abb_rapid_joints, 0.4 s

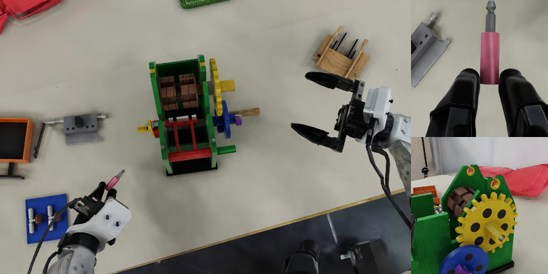R joints -19 -60 -6 4 66 6 58, 317 -174 207, 55 83 11, 83 -55 -1, 80. L joints 0 68 -6 -31 -19 26 -14, 293 176 60, 75 -36 -55, -65 -54 -54, 10. Camera 149 32 835, 24 -7 -97, -27 -96 0
T_ROB_R: MoveAbsJ [-19.1,-60.2,-5.9,4.1,65.6,6.0,57.8], vmax, fine, tool0;
T_ROB_R: g_MoveTo 80.5;
T_ROB_L: MoveAbsJ [-0.3,68.0,-5.9,-31.1,-18.8,26.0,-13.9], vmax, fine, tool0;
T_ROB_L: g_MoveTo 10.3;

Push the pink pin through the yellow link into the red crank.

T_ROB_R: g_MoveTo 81.2;
T_ROB_L: MoveAbsJ [-14.8,63.8,-20.4,-14.7,1.2,7.7,-12.6], vmax, fine, tool0;
T_ROB_L: g_MoveTo 0.0;
